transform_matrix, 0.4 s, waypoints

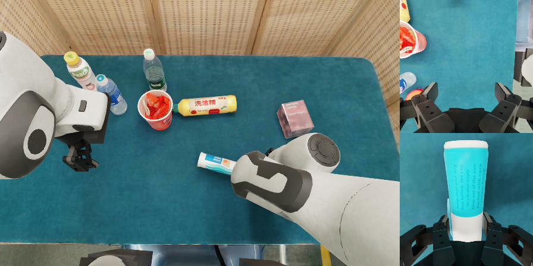R 331 -183 65, 5 17 -98, -97 22 -1, 44. L 324 236 293, -2 -7 -100, -100 -3 2, 85. Camera 147 -15 861, 36 3 -93, 7 -100 0
right matrix: -0.219 -0.975 0.049 0.331 -0.960 0.224 0.170 -0.183 -0.177 -0.010 -0.984 0.065; gripper: 0.044
left matrix: 0.036 -0.999 -0.022 0.324 -0.997 -0.035 -0.068 0.236 0.067 0.025 -0.997 0.293; gripper: 0.085

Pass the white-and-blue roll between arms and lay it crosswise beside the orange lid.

right matrix: -0.109 -0.994 0.022 0.335 -0.977 0.111 0.180 -0.134 -0.182 -0.002 -0.983 0.131; gripper: 0.005
left matrix: 0.049 -0.999 0.001 0.331 -0.983 -0.048 -0.175 0.180 0.175 0.007 -0.985 0.271
